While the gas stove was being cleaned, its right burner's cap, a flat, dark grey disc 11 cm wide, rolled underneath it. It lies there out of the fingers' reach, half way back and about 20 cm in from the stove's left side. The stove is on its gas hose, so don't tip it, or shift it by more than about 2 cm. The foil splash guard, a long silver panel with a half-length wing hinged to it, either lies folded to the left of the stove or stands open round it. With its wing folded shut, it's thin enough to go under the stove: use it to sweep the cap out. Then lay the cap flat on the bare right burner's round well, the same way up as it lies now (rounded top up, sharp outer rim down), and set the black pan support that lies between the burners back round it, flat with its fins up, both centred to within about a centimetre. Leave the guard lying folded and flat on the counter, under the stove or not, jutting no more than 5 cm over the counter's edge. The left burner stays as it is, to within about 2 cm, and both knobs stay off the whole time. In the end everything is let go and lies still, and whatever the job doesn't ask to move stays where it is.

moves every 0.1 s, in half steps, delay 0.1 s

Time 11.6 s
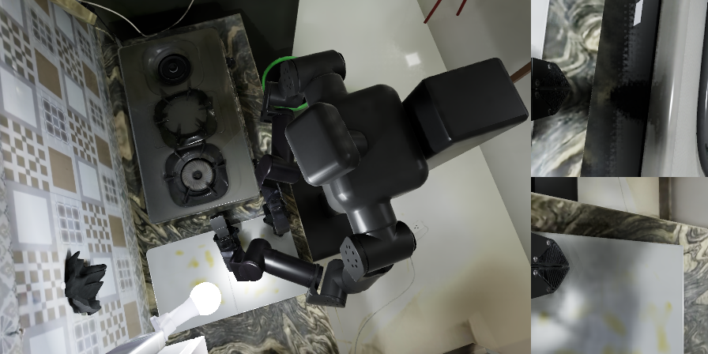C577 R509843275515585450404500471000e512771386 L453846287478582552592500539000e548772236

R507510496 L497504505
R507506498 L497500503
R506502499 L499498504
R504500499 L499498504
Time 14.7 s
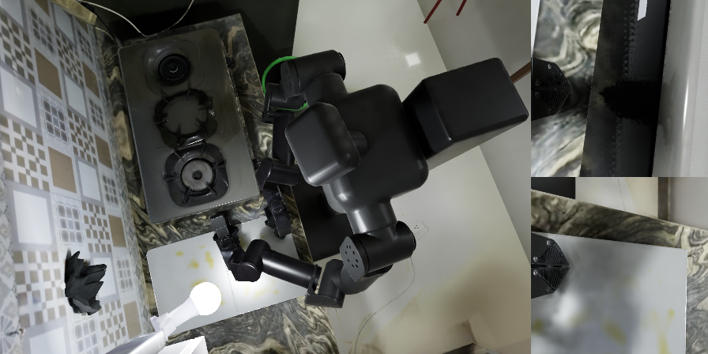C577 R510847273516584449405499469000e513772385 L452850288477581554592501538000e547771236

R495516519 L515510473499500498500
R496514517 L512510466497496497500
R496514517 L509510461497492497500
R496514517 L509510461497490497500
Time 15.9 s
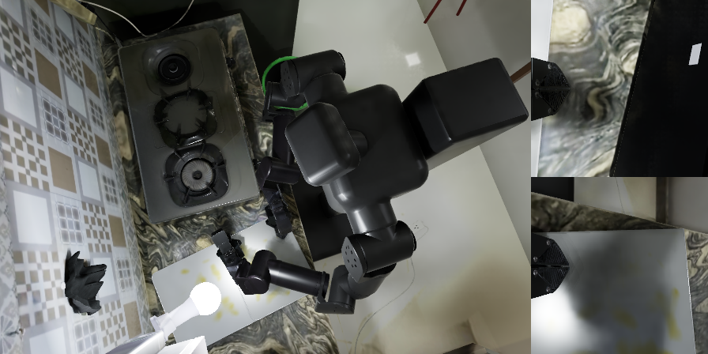C577 R511847273517584448405499469000e513772386 L454850273471583548586501551000e553771232

R490514516 L515512463497490497500
R490514516 L518512461495488495500
R490514516 L519512457495486495500
R490514516 L518512459497488495500
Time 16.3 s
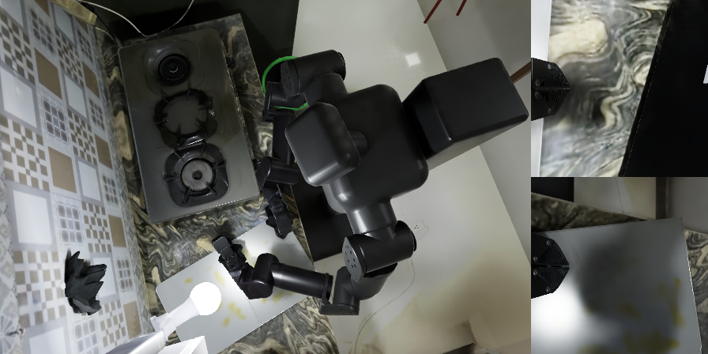C577 R511847273517584448405500469000e513772386 L454850267468583545582501557000e556770231

R490514516 L520512460497488495500
R490514516 L517512465497490497500
R490514516 L519512465497490497500
R490514516 L522512462495488495500
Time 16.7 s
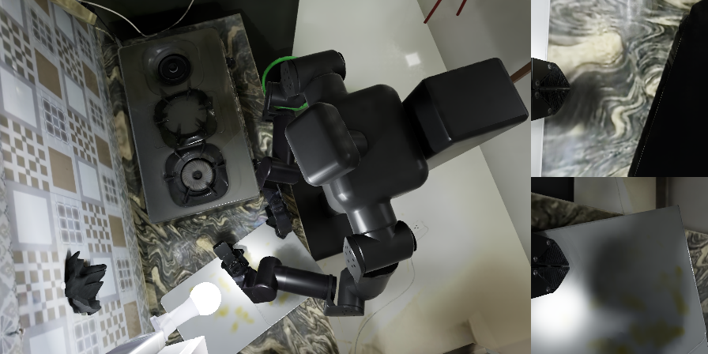C577 R511847273517584448405500469000e513772386 L456850262465584542578501563000e559770230

R490514516 L524512461495486495500
R490514516 L523512462497486495500
R490514516 L525512463497488495500
R488514516 L523512466497490495500
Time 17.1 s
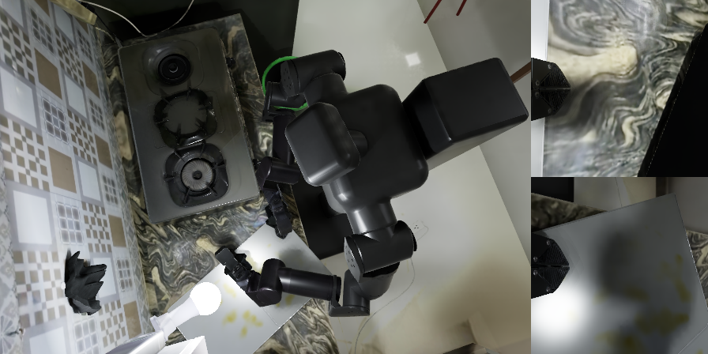C577 R512847273517584448405500469000e513772386 L458850256462584538572501569000e563770230

R488514516 L524512467497490495500
R488514516 L527512465497488495500
R488514516 L529512464497486495500
R488514516 L529512466498488493500
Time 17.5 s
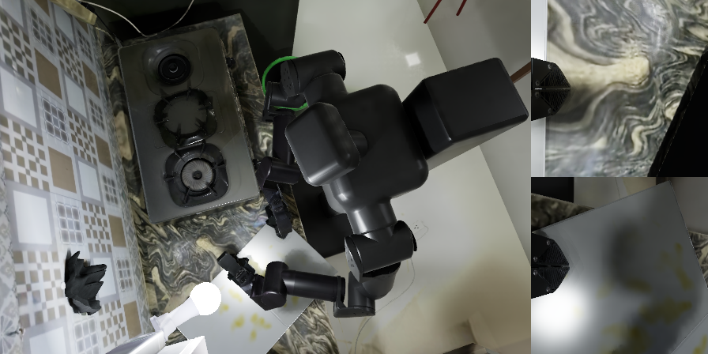C577 R512847273517584448405500469000e513772386 L460850251460585535567501574000e566770230

R488514516 L531512466498488493500
R488514516 L528512470497490495500
R488514516 L529512472497490495500
R488514516 L532512471497488495500
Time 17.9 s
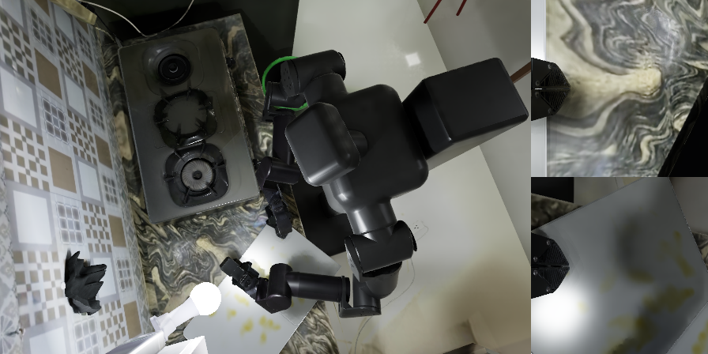C577 R512847273517584448405500469000e513772386 L463850247459586532562501578000e570770231

R488514516 L532512469499486496500
R488514516 L534512471499488496500
R488514516 L534512471499488496500
R488514516 L530512476499490496500
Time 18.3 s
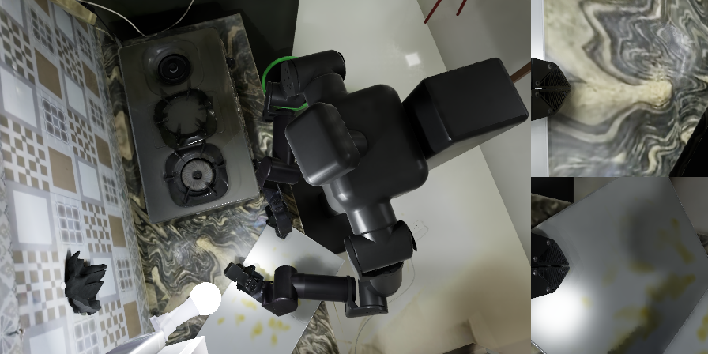C577 R512847273517584448405500469000e513772386 L466850242457586528556501583000e574769232

R488514516 L532512477499488496500
R488514516 L535512475499488496500e526500519
R488514516 L537512476499488496500
R488514516 L536512478501488496500
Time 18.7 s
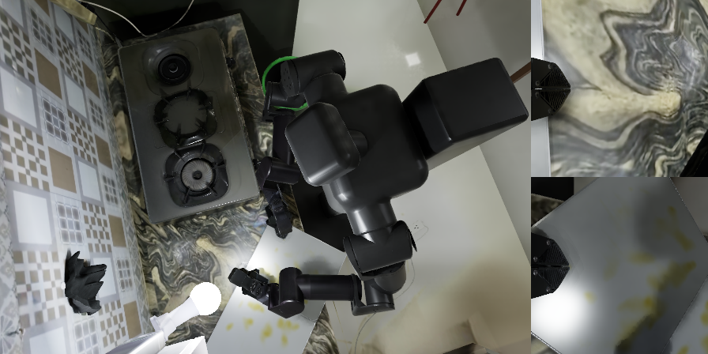C577 R512847273517584448405500469000e513772386 L470850237455586525550501587000e578769234

R488514516 L538512478501488496500
R488514516 L534512479499490496500
R488514516 L535512482499488496500
R488514516 L538512480499488496500
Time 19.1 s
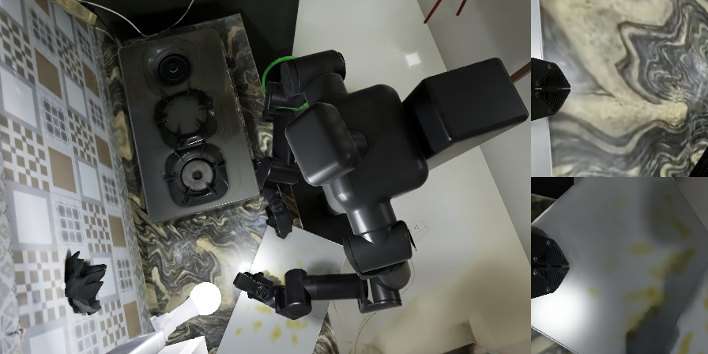C577 R512847273517584448405500469000e513772386 L474850234453586522544501590000e582769236

R488514516 L542512481501488496500
R488514516 L542512481501488496500
R488514516 L542512481499488494500
R488514516 L536512486499490494500
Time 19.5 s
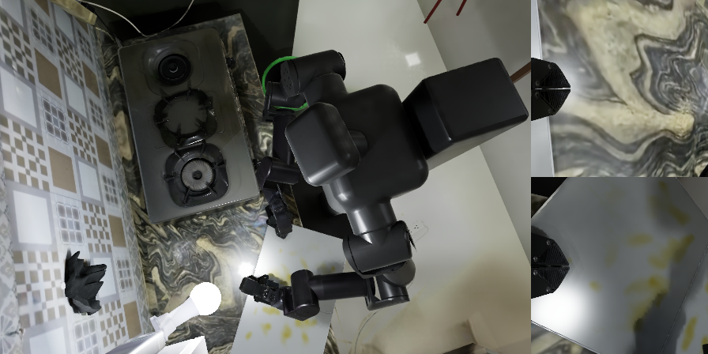C577 R512847273517584448405500469000e514772386 L479850230452586518537501593000e587768238

R488514516 L536512488501490496500
R486514515 L538512487501488496500
R486514515 L540512487499488496500
R486514515 L538512489499490496500
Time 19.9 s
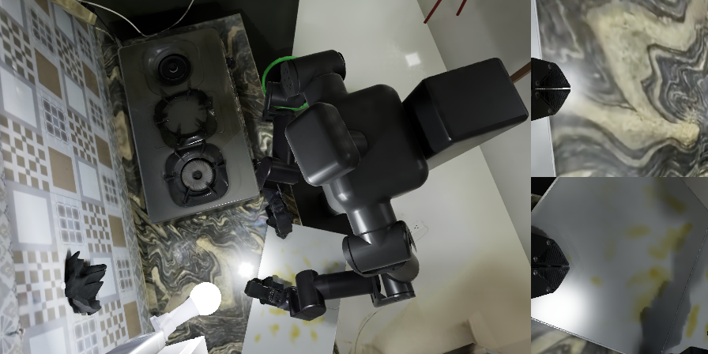C577 R512847273517584448405500469000e514772386 L483850228450586515530501595000e590767241

R486514515 L535512490501492496500
R486514515 L533512492501492494500
R486514515 L531512491501492494500
R486514515 L529512493501492496500
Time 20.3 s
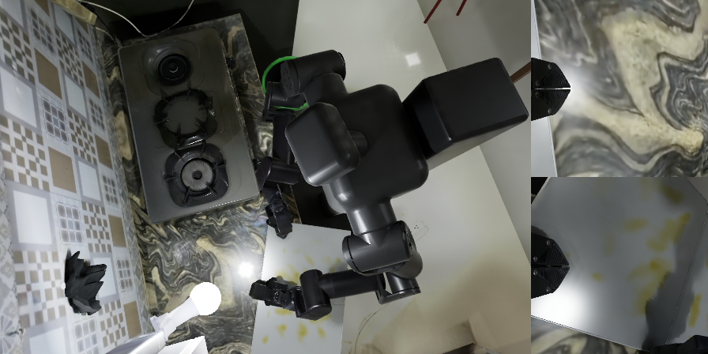C577 R512847273517584448405500468000e514772386 L486850226450586513525501597000e593767243

R486514515 L526512494499494496500
R486514515 L526512494499496496500e514490493
R486514515 L528512494501496496500e514490491
R486514515 L531512493499496494500
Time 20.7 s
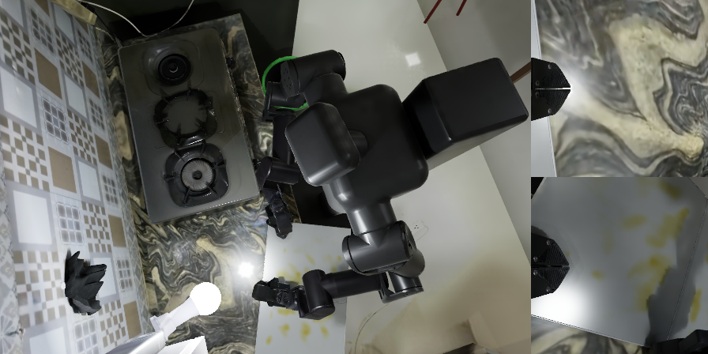C577 R512847273517584448405500468000e514772386 L488849225449585511522501598000e595766244

R486514515 L528514494499496494500
R486514515 L526512494499494494500
R486514515 L526512494499494496500
R486514515 L528512494501494496500
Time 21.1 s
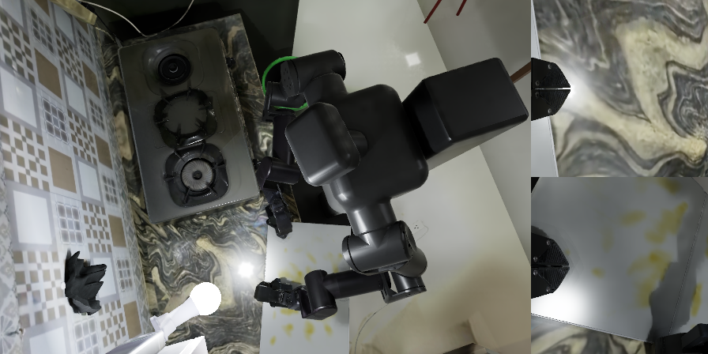C577 R512847273517584448405500468000e514772386 L490849224449586510520501598000e596765244

R486514515 L528512494501496496500e514490495
R486514515 L528514494499496494500e512490493
R486514515 L528514494499496494500
R486514515 L528512494499494494500
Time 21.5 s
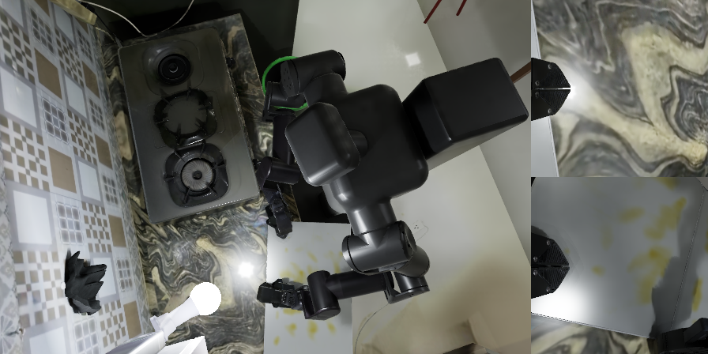C577 R512847273517584448405500468000e514772386 L492849224449585508517501598000e598764245

R486514515 L526512496501496494500
R486514515 L521512497
R486514515 L519512498
R486514515 L518512500
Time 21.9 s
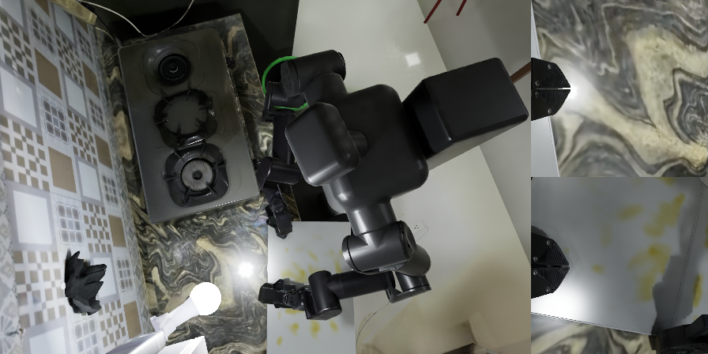C577 R512847273517584448405500468000e513772386 L493849223449586508516500599000e599764245

R486514515 L516512500
R486514515 L516512500
R486514515 L517512498
R486514515 L517512498
R486514515 L516512500
R475514517 L518512500
R466514521 L518512500
R456514522 L518512500
R447514522503504503500 L518512500
R452514521503504503500 L518512500
R454514522505504505500 L518512500
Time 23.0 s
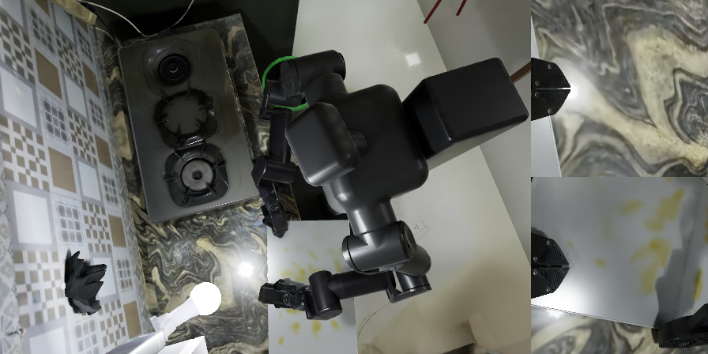C577 R508847274519583448405501468000e512771387 L493849223449586508516500599000e599764245

R454514522505504505500 L518512500
R463504518505504503500 L515504497e508492485
R468494513505504505500 L510494494e507492481
R473476508502506507500 L501478486
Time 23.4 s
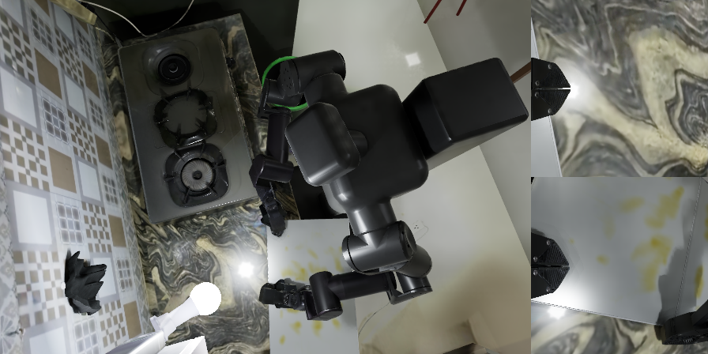C577 R507847276520584449405502468000e510771387 L494849223450586508515500599000e599763244

R486460499501504506500 L490464483
R505468497495502503500 L489472477498506501500
R520486503494500501500 L497488479496510501500
R527498515 L505498479497508497500
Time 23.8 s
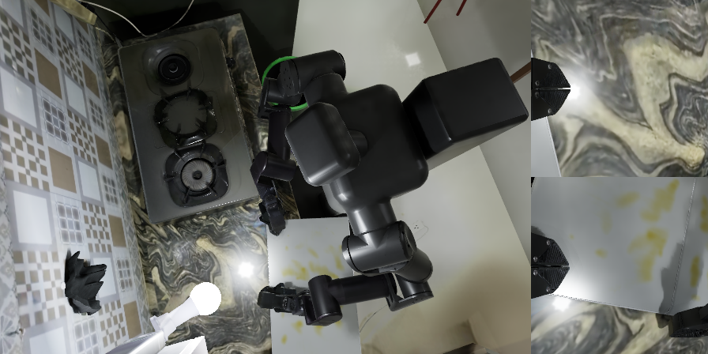C577 R506843277516584448405499470000e511770389 L494845220451587509518500598000e599762240

R525496514496500499500 L507500479499508498500
R525496514494500499500 L506498477499508498500
R527498515 L508498477499510498500
R523496514497500497500 L505498479498510500500
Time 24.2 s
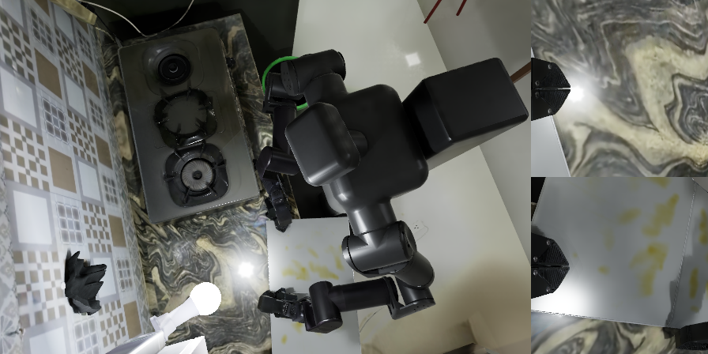C577 R512843280517583446405499470000e514769393 L495844217453587511524500597000e599760235

R513496507 L504500483
R510498509496500499500 L508502485499504498500
R514496510494502501500 L508502485499508498500
R521498515 L509500480499510498500
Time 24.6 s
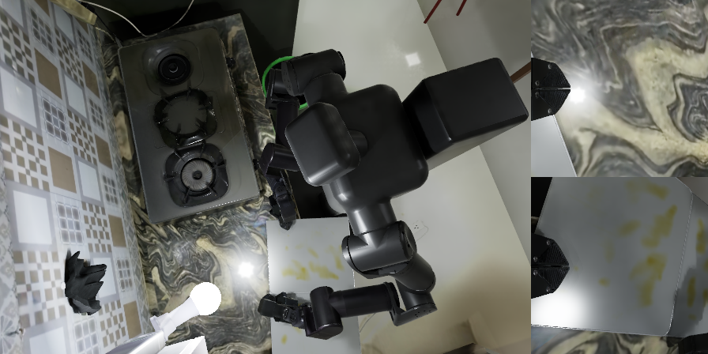C577 R516842282518581445405500469000e516768397 L495844214454588513528501596000e599759231

R523498514496500499500 L510500478499510498500
R522496511494500499500 L510500476497508497500
R523498516 L510502478497508497500
R521498515496502499500 L509502480499510498500
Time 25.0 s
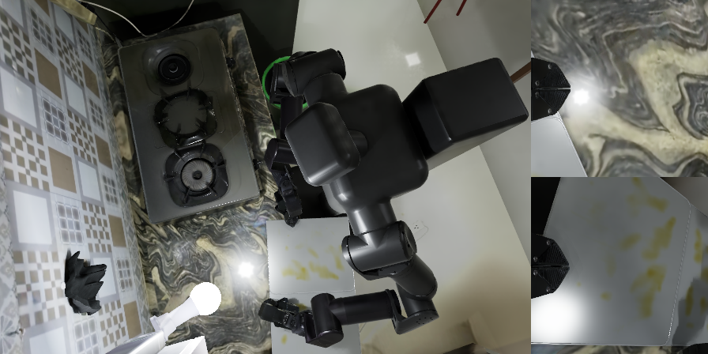C577 R521843285518580443405500469000e520767401 L496844210455588515535502594000e599757227

R516496510 L509502482499508498500
R518498512496500499500 L507500479499508498500
R518496511494500499500 L507500481499510498500
R521498515 L506500475497510497500
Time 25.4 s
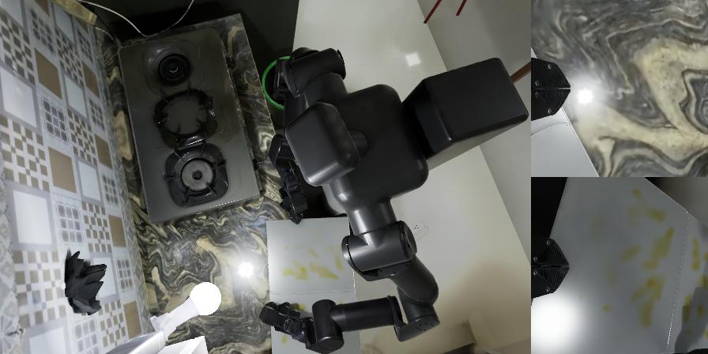C577 R526842287519578441405500469000e522765405 L498844207458589518541501591000e598755223

R521498515496502499500e522488522 L506500477499508498500
R521496513494502499500e522486522 L508500477499508498500
R521500515494502499500 L508498477499510498500
R519500515 L506498477498510500500
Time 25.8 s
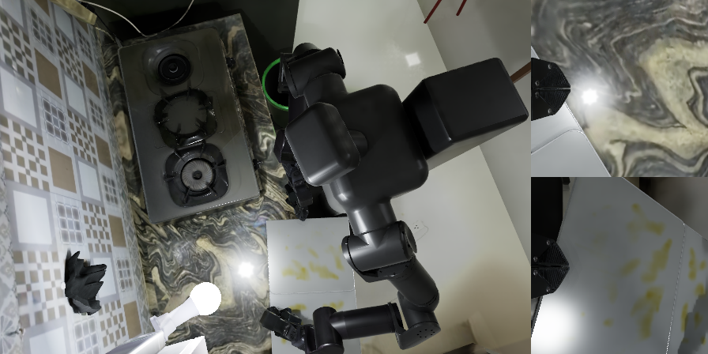C577 R531842290520576438405500470000e525763409 L499844203460590520547501588000e597753219

R517500514498500500500 L503498478496508499500
R518498512496500499500 L507500481499508498500
R521496513 L505500481499508498500
R525500516497500497500 L508500477499508498500
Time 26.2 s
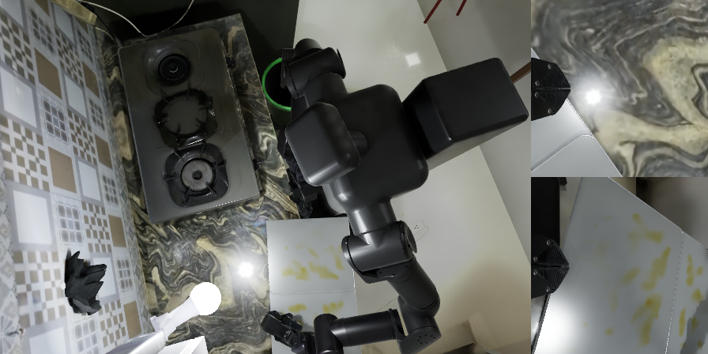C577 R535842293520575436405499470000e527760412 L500844200462590521552502585000e597751216

R528498513494500499500 L505500481499510498500
R527500517496500499500 L507500479497510497500
R529498517497500497500 L505500479497510497500
R527498515 L508500477499510498500
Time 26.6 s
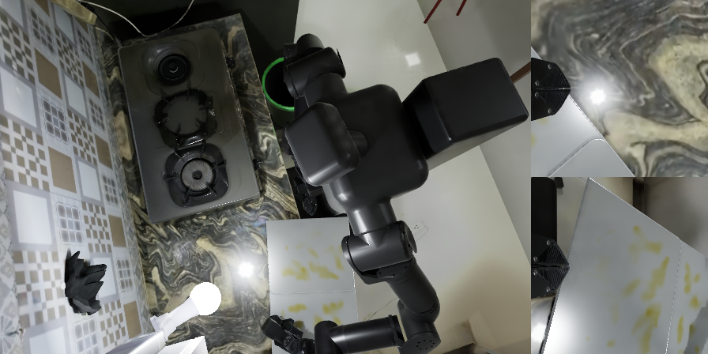C577 R540842296520572434405499470000e529758415 L501844196465591523558502582000e595749213

R523500514496500499500 L505500481498508500500
R524498512 L508500477499508498500e492496492
R525502516497500497500 L509500473499512498500
R529498515 L506498466497514497500
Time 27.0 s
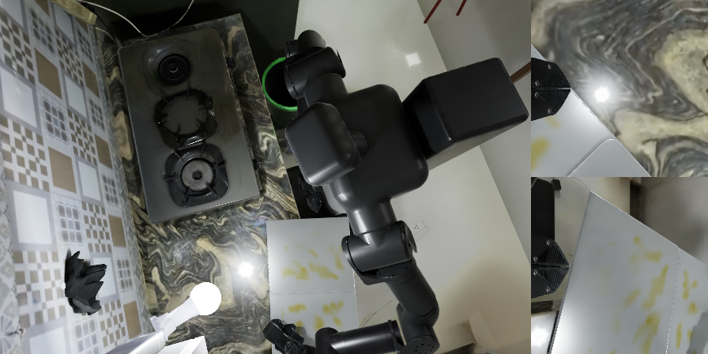C577 R545842298521571432405499470000e530756418 L503844193468591525563501577000e593747210

R526500519496500499500 L508498467497514497500
R529498515 L508500469497514497500
R520502513499500498500 L508500477497508497500
R509498504 L506500477497508497500
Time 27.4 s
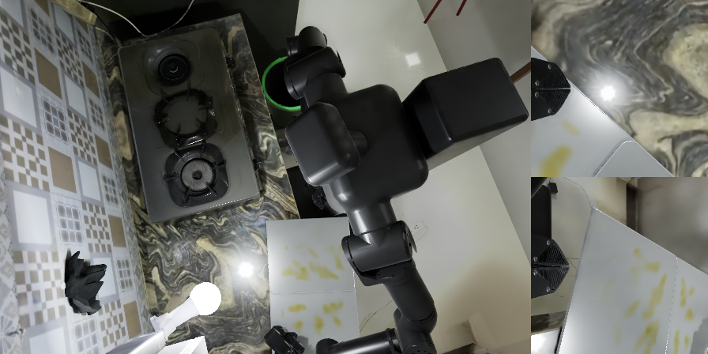C577 R550842302521569431405499470000e531753420 L504844187471592526570501571000e590745207

L509500473499514498500
L510500465497514497500
L509498463497514497500
L508498469497514497500
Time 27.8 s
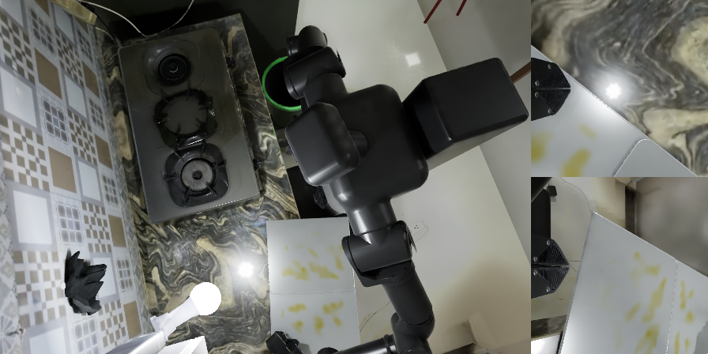C577 R551842302522569431405500470000e531753420 L506844183475593528576501564000e587744204

L504498476497508497500
L505500481499506498500
L507502479498508500500
L506500475498510500500
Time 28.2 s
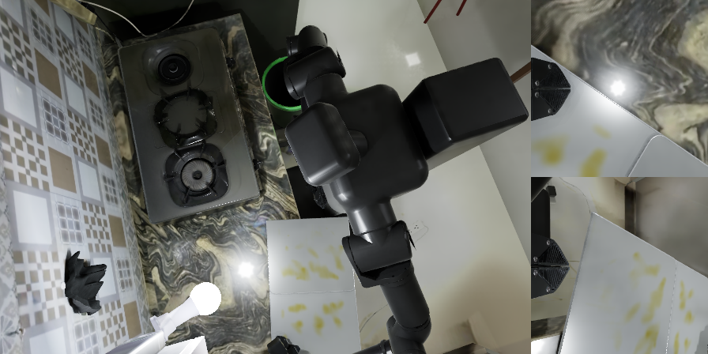C577 R551842302522569431405500470000e531753420 L508844179478593529581501559000e584743202

L505500479499508498500
L503500478497506497500
L502500482499508498500
L504500483499506498500
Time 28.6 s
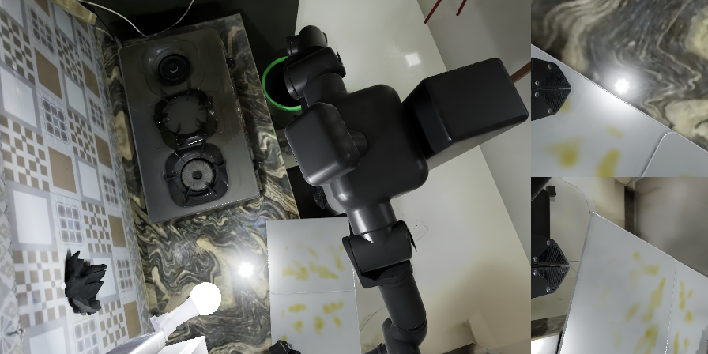C577 R551842302522568430405500470000e531753420 L509845175481594529584500554000e581743200

L501498486
L502502490
L504506493
L504508493
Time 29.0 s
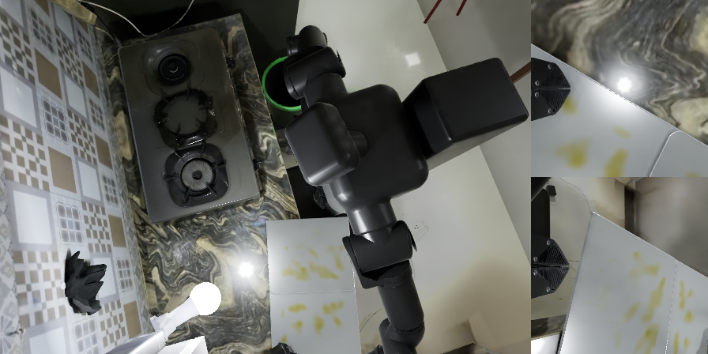C577 R551842302522568430405500470000e531753420 L509845173482594529585500553000e579743200

L501508494500502500500
L501508494
L502508492
L503508495
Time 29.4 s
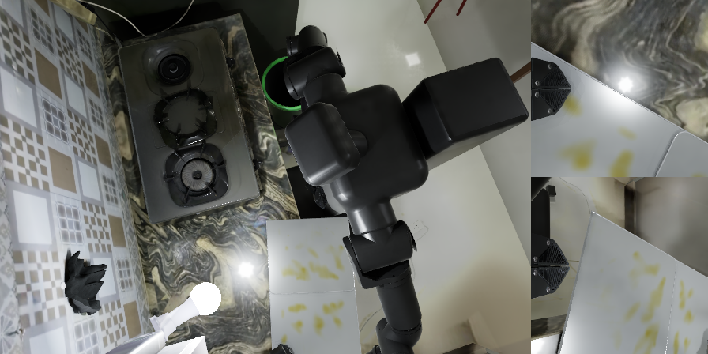C577 R551842302522568430405500470000e531753420 L510846172482594529585500552000e577744200

L503508497
L501508496
L501508494
L501508494
